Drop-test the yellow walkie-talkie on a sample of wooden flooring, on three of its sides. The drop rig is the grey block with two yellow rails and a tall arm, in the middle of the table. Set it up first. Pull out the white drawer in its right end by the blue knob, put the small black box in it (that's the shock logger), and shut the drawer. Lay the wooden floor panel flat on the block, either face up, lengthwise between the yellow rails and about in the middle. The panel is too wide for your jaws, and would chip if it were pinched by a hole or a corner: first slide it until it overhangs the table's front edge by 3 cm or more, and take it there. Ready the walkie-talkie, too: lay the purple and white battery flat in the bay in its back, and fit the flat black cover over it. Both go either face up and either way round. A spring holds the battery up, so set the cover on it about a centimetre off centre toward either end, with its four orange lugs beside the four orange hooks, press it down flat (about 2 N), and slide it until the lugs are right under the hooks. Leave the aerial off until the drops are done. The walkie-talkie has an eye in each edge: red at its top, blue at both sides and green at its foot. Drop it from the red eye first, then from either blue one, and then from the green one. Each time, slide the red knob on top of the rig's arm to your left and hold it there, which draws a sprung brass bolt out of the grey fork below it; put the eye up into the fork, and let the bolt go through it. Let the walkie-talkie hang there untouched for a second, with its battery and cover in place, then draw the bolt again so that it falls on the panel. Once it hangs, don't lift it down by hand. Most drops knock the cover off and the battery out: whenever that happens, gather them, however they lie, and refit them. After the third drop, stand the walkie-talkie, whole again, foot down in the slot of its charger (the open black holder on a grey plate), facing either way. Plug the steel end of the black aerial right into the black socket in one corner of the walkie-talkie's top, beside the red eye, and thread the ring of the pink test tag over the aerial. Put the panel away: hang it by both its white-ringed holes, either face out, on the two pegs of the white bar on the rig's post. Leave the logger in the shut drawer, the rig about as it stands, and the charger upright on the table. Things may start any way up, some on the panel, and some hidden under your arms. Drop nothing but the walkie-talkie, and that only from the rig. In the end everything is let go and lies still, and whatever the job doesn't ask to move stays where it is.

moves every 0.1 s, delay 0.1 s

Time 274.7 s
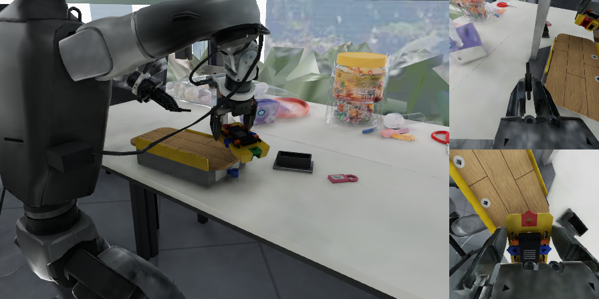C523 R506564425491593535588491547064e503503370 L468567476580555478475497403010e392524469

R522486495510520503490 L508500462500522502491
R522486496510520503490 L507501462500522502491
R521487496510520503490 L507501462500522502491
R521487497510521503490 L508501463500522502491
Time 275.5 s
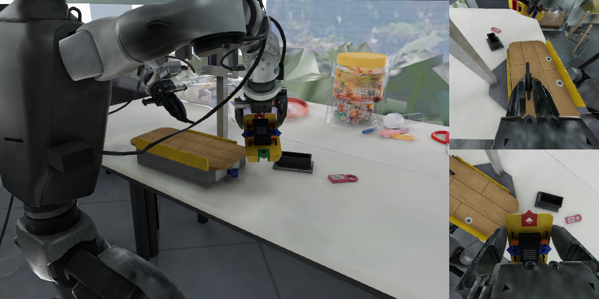C523 R520558419508584554600493497064e498504358 L475566450556556439429495430010e405526470

R519489500510521503490 L504506479501514501491
R513492501508514503490 L503506483501511501491
R507495501505507501490 L503506483501511501491
R504496502503502500490 L503505483500511501491
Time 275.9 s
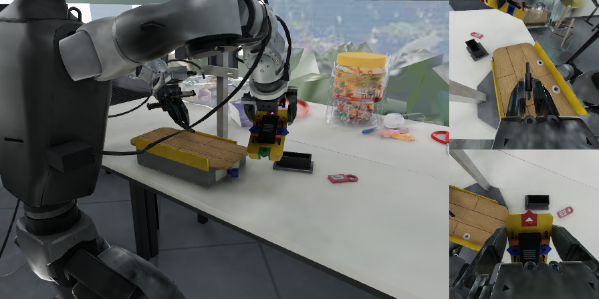C523 R525556418517580558597497476064e497504356 L477567442544556430418495443010e412528469

R503496502 L503505486501509501491
R502497502 L503504489501507501491
R502497502 L501503493501505500491
R501497502 L501503493500504500491
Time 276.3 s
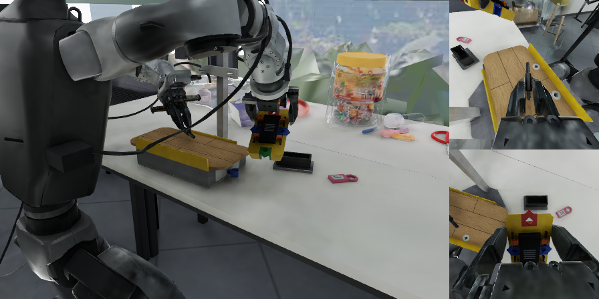C523 R526556418518580558597497475064e497504356 L478568438537556426413494452010e417529468

R501497502 L501503492500505500491
R500498501 L502504490500506501491
L501504491501506501491
L501503493501504500491
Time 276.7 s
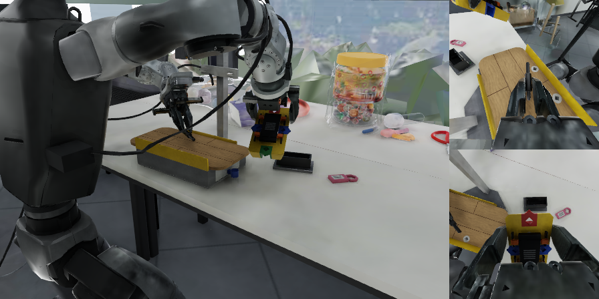C523 R526555418518579559597497474064e497504356 L479569435533556424410494456010e419530467

L500502495
L500502497
L500502497
L500501497
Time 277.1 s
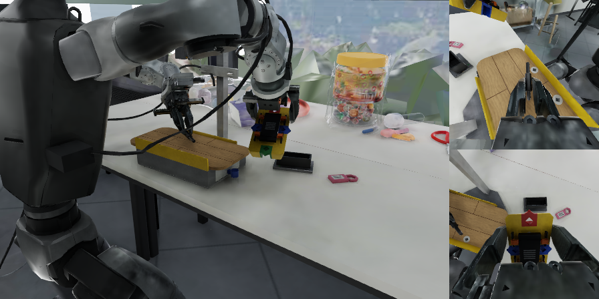C523 R526555418518579559597497474064e497504356 L479569435532556424409494458010e420530467

L500501497
L499501498
hold
hold
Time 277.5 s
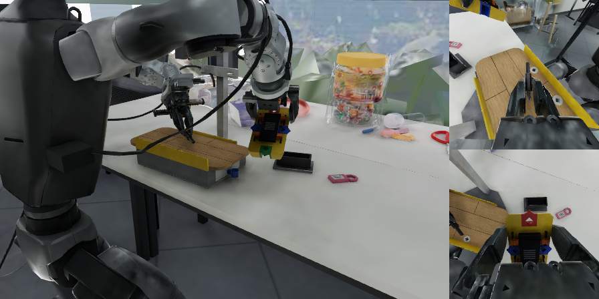C523 R526555418518579559597497475064e497504356 L479569434531556423409494459010e420530467

hold
hold
R505500506508500498490 L499506500501498501491
R509500511515500496490 L498511500501496501491
R511499515520500494490 L498515499501494501491
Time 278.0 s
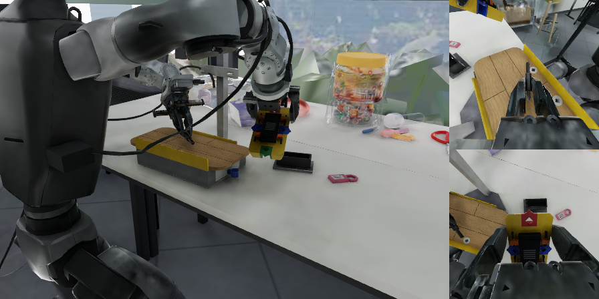C523 R526555419519576563596498474064e497504356 L479570434531557424409494458010e420531467

R512498517521499493490 L497517499500493501491
R512497518522499493490 L497512499500495500491
R513496517523500492490 L498506500
R514495516523500492490 L499502500500499500518
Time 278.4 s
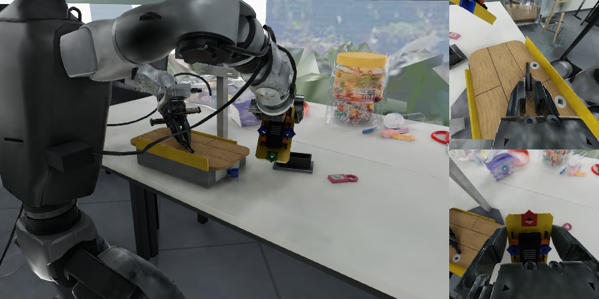C523 R530557425523554581596499474064e498507357 L478575434536558427412494452010e418532467

R514494516523500492490 L499501500500500500518
R516493515523501492490 L499501500500500501513
R516492514524502492490
R517490513524502492490 L498494503
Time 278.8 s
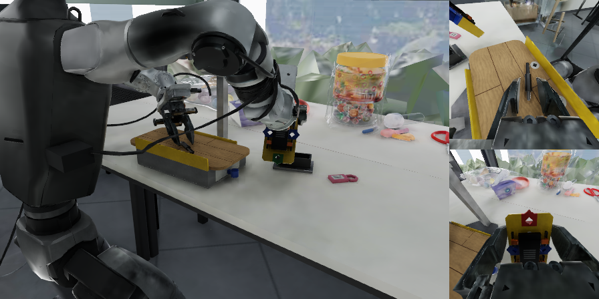C523 R533558431524533591597499475064e502511362 L478575434536558427412494452026e417532467

R518489512524502491490 L496487506500499499500
R519488511523502491490 L495481507
R520486511524502490490e500542514 L495478506
R520486510523503490490e495545513 L491482508504498494500
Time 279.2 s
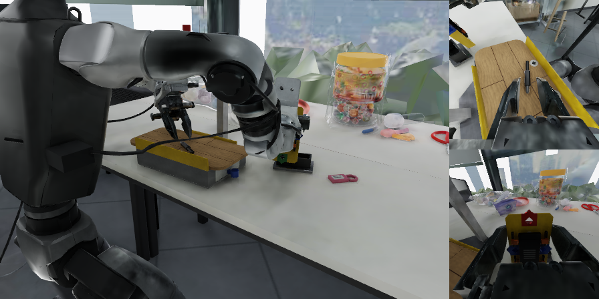C523 R536559437525504597597502475064e504525371 L476571437537559428413495451026e413529469

R520485510523503490490 L487487512509496490500
R517487508517503491490 L483491513513495487500
R514496501509503493490 L482494512514496486500
R510502497502502495490 L483494511513496487506
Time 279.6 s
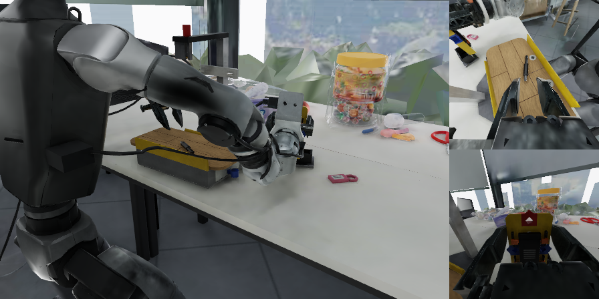C523 R540559441527482595596501473064e501539376 L470568443549563440417512445026e404525470

R506505498500501497490 L486494509511497488506
R503507498 L489495507509498490500
R502507498 L494497503505499494500
R502510498497500500490 L496497503504499495500
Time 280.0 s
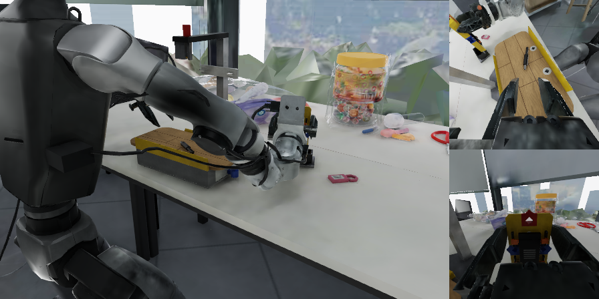C523 R541559441527478594596499472064e500543378 L465567446558564450422527444031e395522470

R501512499497500501490 L495498504504499495500
R501513499496500501490e493511499 L494498506505498495500
R501515499495500502490e493510499 L494498505505498495500
R500516499495499501490 L494498505504498496500
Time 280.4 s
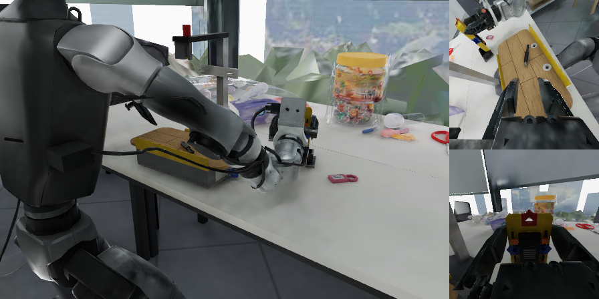C523 R541559440527476593596499472064e498545378 L464566448562563454424534444031e391521469

R501518499495499502490 L494499504504499496500
R499518499494499503490 L496499503503499497500
R500518499494500504490 L498500501
R498518499493499504490
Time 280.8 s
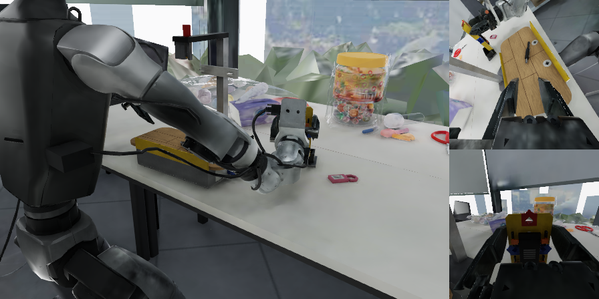C523 R542559441527474593596497471064e497548380 L462566449565563458426539445031e389520468

R498518499494499503490
R497518499493499504490
R498518499493499504490
R496518500493498504490
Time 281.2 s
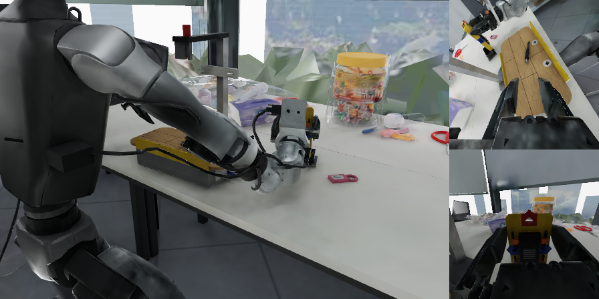C523 R542559440528474593596497471064e497548380 L462566449565563458427539445031e388520468

R496517500494498503490
R497515500495499503490
R497515500495499504490
R497515500495499504490
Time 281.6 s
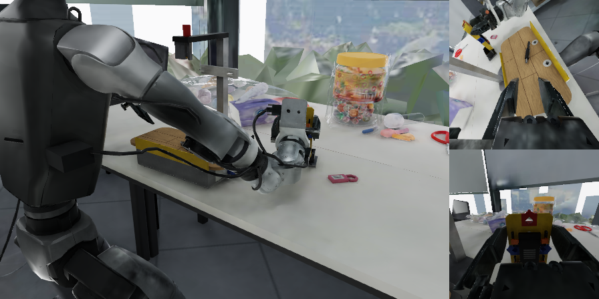C523 R542559440527475593596497471064e497547380 L462566449566563458427539444031e388520468

R497515500495499504490
R497515500495499504490
R497515500495499504490
R497515500495499504490
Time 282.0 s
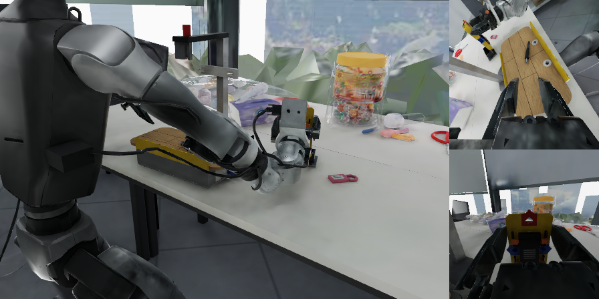C523 R542559440528475593595497470064e497547380 L462566449566563458427539444031e388520468

R497515500495499504490
R497515500495499504490
R497515500495498503490
R497505500495498503490
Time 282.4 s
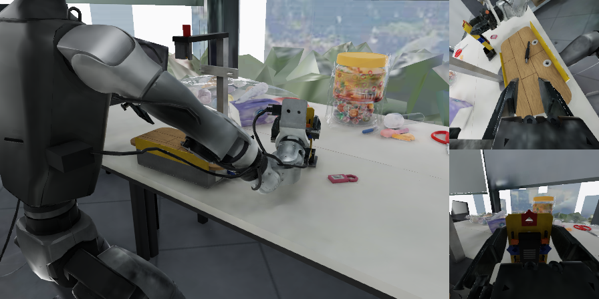C523 R542559440528475593595497470064e497547379 L462566449566563458427539444031e388520468

R497495499495499504490
R497490506496499504490
R499475517
R506483524501501498490
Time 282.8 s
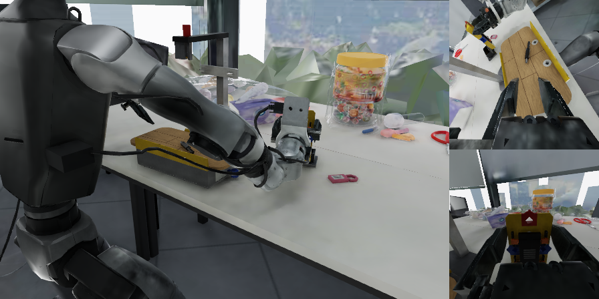C523 R543560440529483594595500470064e499544375 L462566449566563458427539444031e388520468

R509489523500503498490
R510492518500503497490
R508498508500502498490e496507512
R504502504e493510512
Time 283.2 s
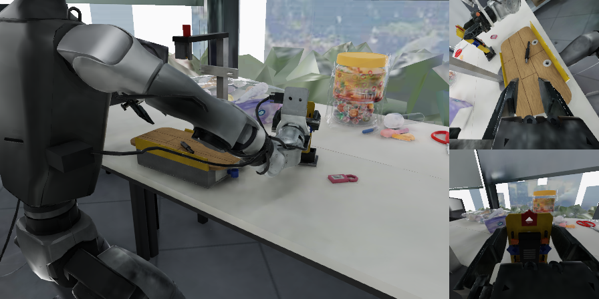C523 R544558447531483594595500468064e500543381 L462566449566563458427539444031e388520468

R503505502
R502508501
R501510501
R500513500
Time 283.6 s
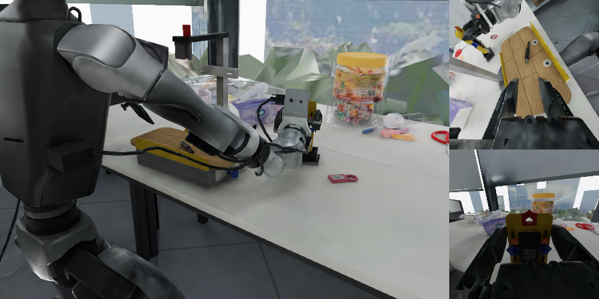C523 R545558448531479593595498468064e497546385 L462566449566563458427539444031e388520468

R500515499497500501490
R500518498496500501490
R500519498496500502490
R501518497495500502490
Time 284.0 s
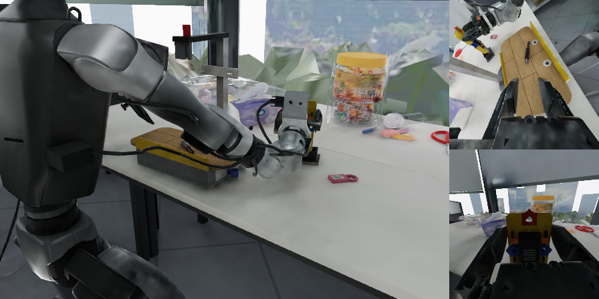C523 R545558449531476592595498467064e495548391 L462566449566563458427539444031e388520468

R500518496495500503490
R500518496494499503490
R500518496494499503490
R500518497494499503490
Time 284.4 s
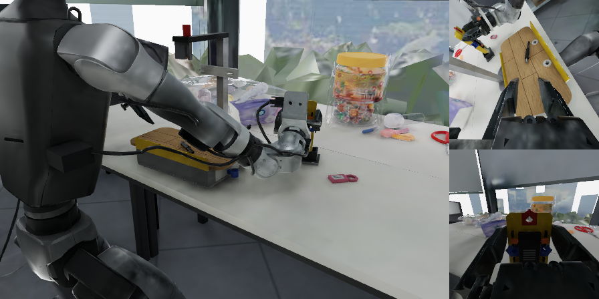C523 R546558449531475592594497467064e494548394 L462566449566563458427539444031e388520468

R500518497494499503490
R500518497494499503490
R499518497494499503490
R499518497494499503490
R500518497494499503490
R500518497494499503490
R500518497494499503490
R499518497494499503490
R499507497494499503490
R499497497494499503490
R496487499494499503490e521483446
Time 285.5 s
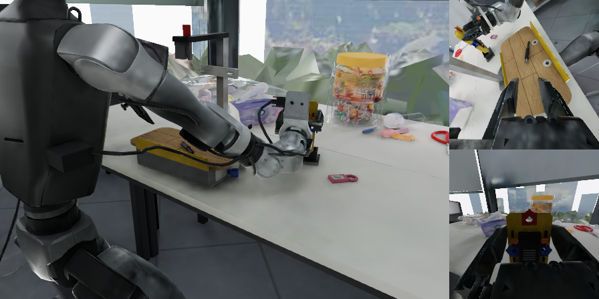C523 R547559448532478592594497466064e495547391 L462566449566563458427539444031e388520468

R486479507497496503490
R482477518503494501490
R493483509503498499490
R498488505502499498490
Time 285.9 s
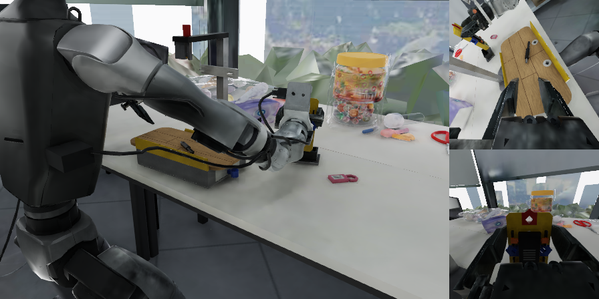C523 R546557447533486594594500467064e500542378 L462566449566563458427539444031e388520468

R499489503502499497490
R500489503502499497490
R500488503503499497490
R500490502502499498490
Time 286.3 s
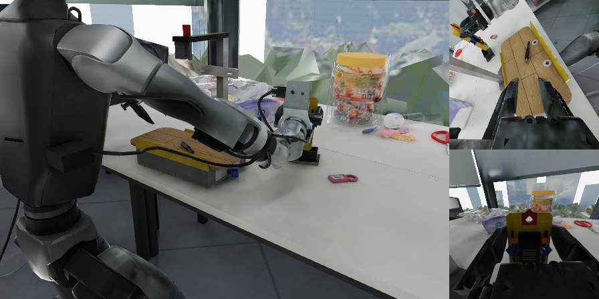C523 R545556448532486594595499467064e500542378 L462566449566563458427539444031e388520468

R500494501
R499496501
R499498501
hold
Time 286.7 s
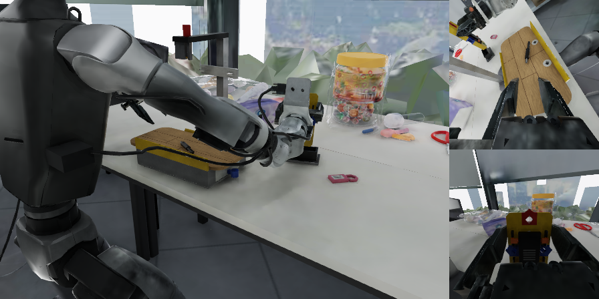C523 R545554448531484594595498468064e501542378 L462566449566563458427539444031e388520468

hold
hold
R503500502503501498490
R505499504505501497490
R508499504506501496490
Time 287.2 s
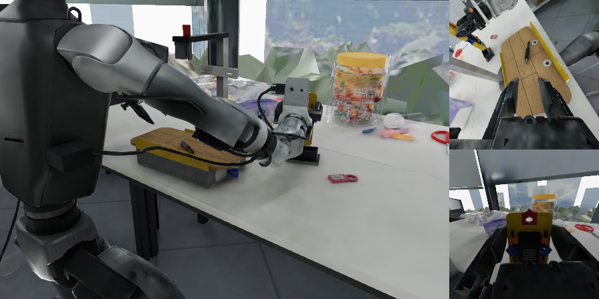C523 R545554449530482594595498469064e500542380 L462566449566563458427539444031e388520468

R510498502506502496490
R510503499504502497490
R507505497501503499490
R506506493499503500490
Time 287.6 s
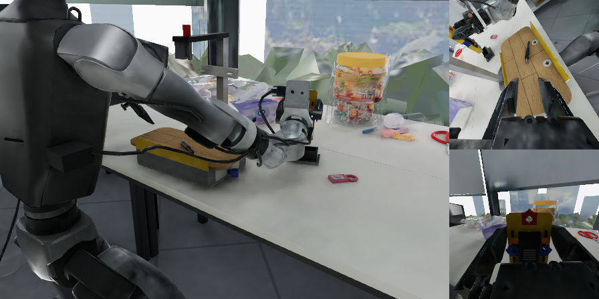C523 R546553452529474592595497469064e496546392 L462566449566563458427539444031e388520468

R503504495
R498503500
R499504500
R499504501
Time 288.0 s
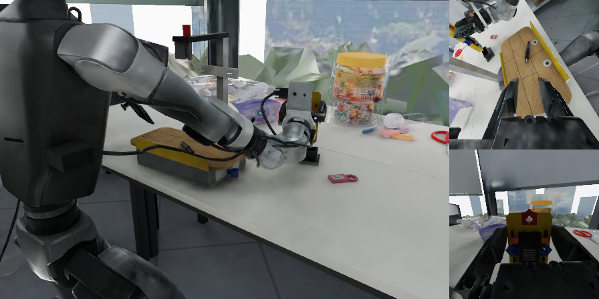C523 R548554450531474591594497467064e495546395 L462566449566563458427539444031e388520468

R499503501
R499503501
R499501501
hold
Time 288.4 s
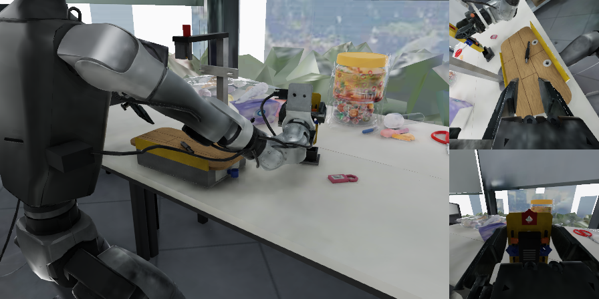C523 R548554450531475591594497467064e495546395 L462566449566563458427539444031e388520468

hold
hold
R501501504498502500490
R502503507495503501490
R503504507494503502490
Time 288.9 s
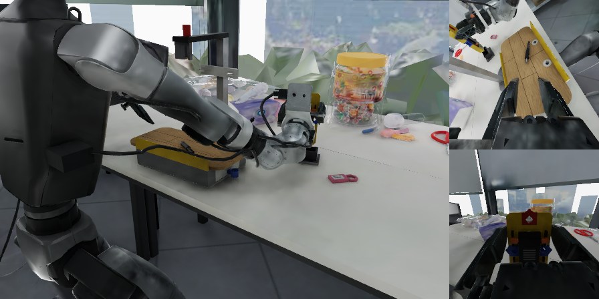C523 R547555451532475592594497467064e494545396 L462566449566563458427539444031e388520468

R503505506493504502490
R506506501492505502490
R508507499492505502490
R504505502494503501490
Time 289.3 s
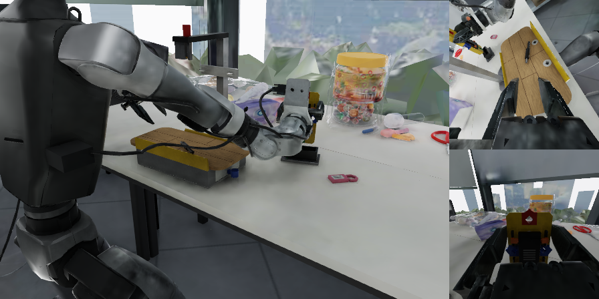C523 R548555454536482591593497463064e492543404 L462566449566563458427539444031e388520468

R500504503497501500490
R500502501
hold
hold
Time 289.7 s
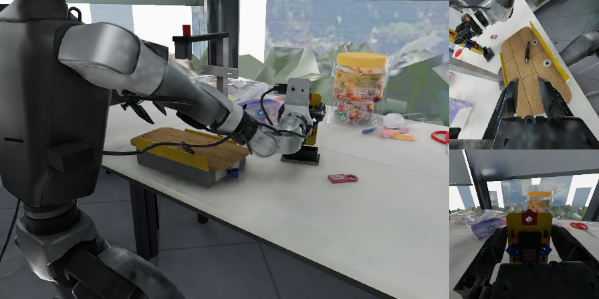C523 R549556454538485591592497461064e491542406 L462566449566563458427539444031e388520468

hold
hold
hold
hold
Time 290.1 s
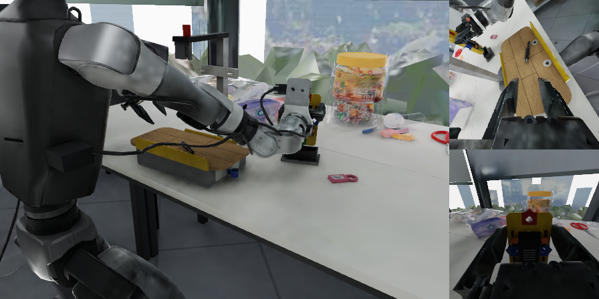C523 R549556454538486591592496461064e491542405 L462566449566563458427539444031e388520468

R500503499499499500490
R500505499
R499507500
R498508501
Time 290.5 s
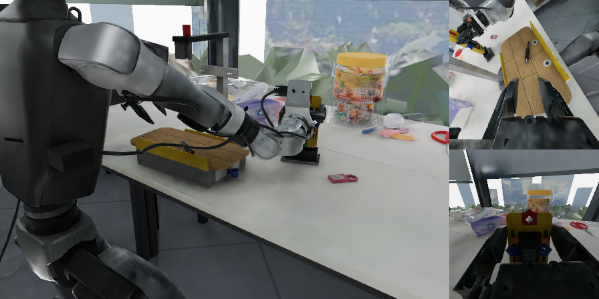C523 R549558454538487592592496462064e492543404 L462566449566563458427539444031e388520468

R499505501
R499504502
R499506502
R498506502
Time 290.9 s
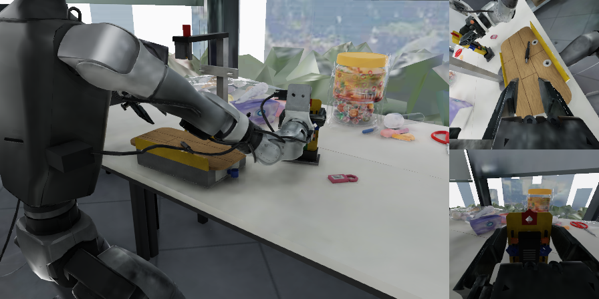C523 R549559453538486592592495461064e493545399 L462566449566563458427539444031e388520468

R498506502
R498507502
R498506501
R498506501
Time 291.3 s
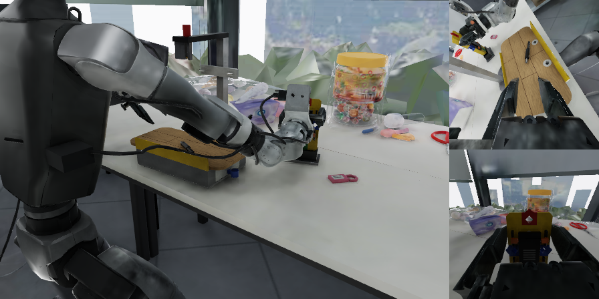C523 R549559454538485591592494461064e494545397 L462566449566563458427539444031e388520468

R498507501
R499506501
R499506501
R499506501
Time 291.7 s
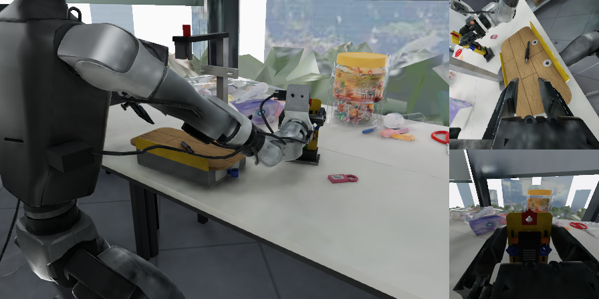C523 R549559454538485591592494461064e494546397 L462566449566563458427539444031e388520468

R499505501
R499505501
R499505501
R499504501
R499504500
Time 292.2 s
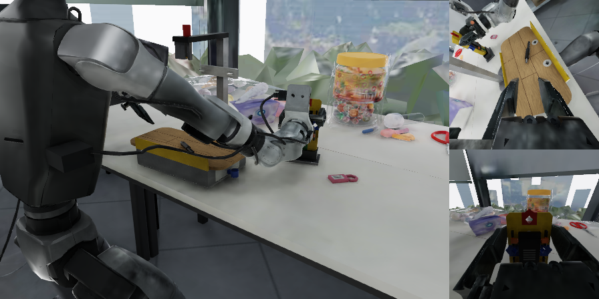C523 R549559454538485591592495461064e494546396 L462566449566563458427539444031e388520468

R500503500
R500503500
R499503500
R499503500
R500503500
R499503501
R500503501
R500503500
R500503500
R497503496
R494503493501500500490
R492502490502500499490
R491502489
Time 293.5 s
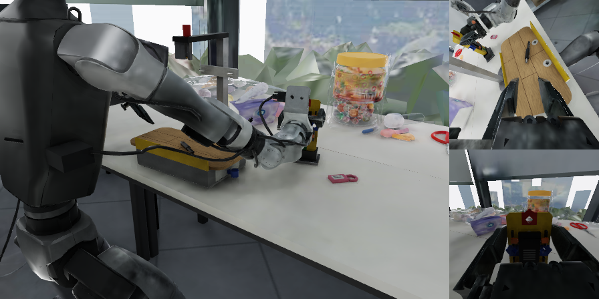C523 R548560452537483592592495462064e495546392 L462566449566563458427539444031e388520468

R490499489503500500490
R492498486504500499490
R493498484504500499490
R495495486504500498490
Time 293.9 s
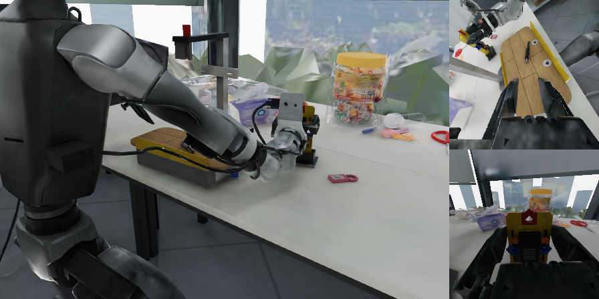C523 R544562448536483592593496463064e497547383 L462566449566563458427539444031e388520468

R497493488504501498490
R501492491503501498490
R502493491503501498490
R502493491503502498490
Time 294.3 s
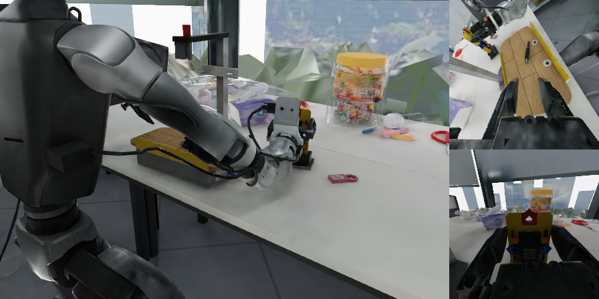C523 R542562445535482592593496464064e497548379 L462566449566563458427539444031e388520468

R501493489504502497490
R501493488503502498490
R503493489503502498490
R504493492502502498490
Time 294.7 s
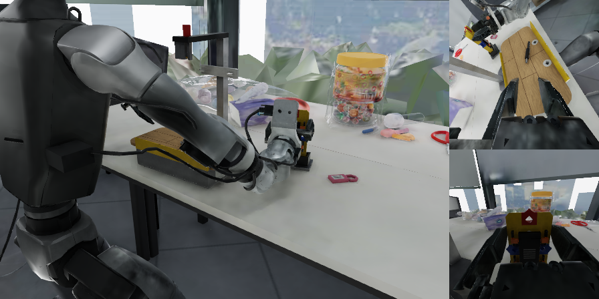C523 R541562443534480592593496464064e496548378 L462566449566563458427539444031e388520468

R505493494502502498490
R506493495502502498490
R506493495502502498490
R506493495502502498490
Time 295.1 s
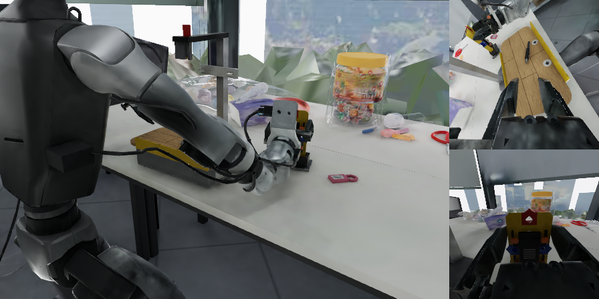C523 R540562442534479592593496465064e496548377 L462566449566563458427539444031e388520468

R505493496502502498490
R506493496502502498490
R505493497502502498490
R505494497502502499490
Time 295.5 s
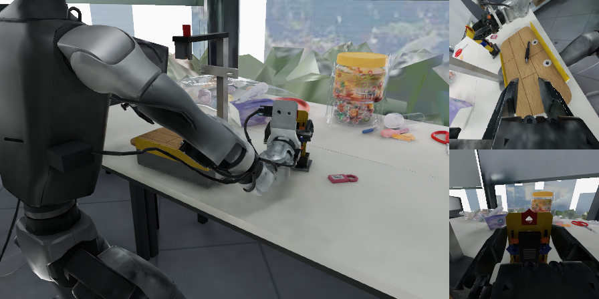C523 R540562442533479592594496465064e496548377 L462566449566563458427539444031e388520468

R504494498502502499490
R503494499
R503495499
R502495500
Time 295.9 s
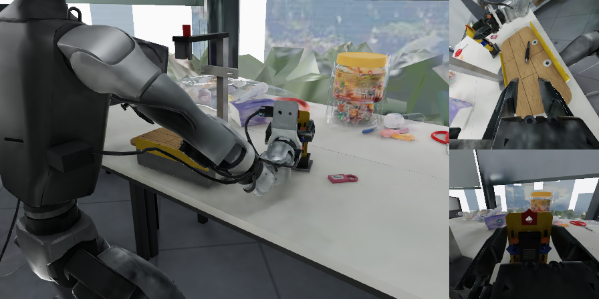C523 R541562442535479591593496464064e496548376 L462566449566563458427539444031e388520468

R501496500
R500496501
R500497501
R500498501
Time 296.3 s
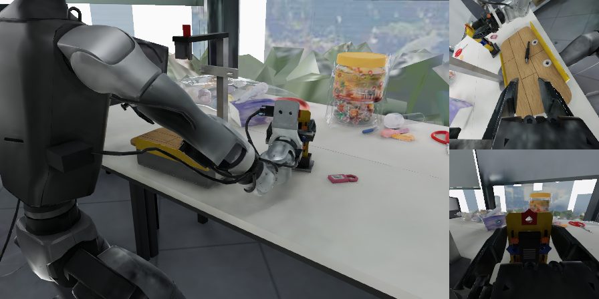C523 R541562441535478591593496463064e496548376 L462566449566563458427539444031e388520468

hold
hold
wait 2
R500502501
R500504501
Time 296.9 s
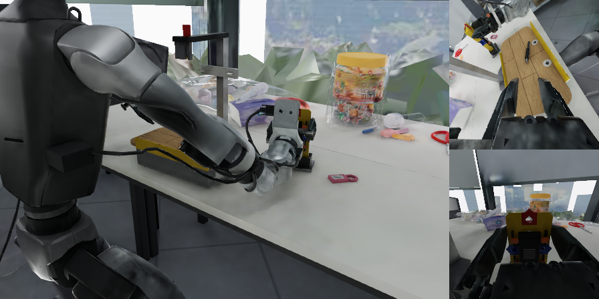C523 R541561441535478591593495463064e496548377 L462566449566563458427539444031e388520468

R500506501
R499508501
R500506500
R500504500
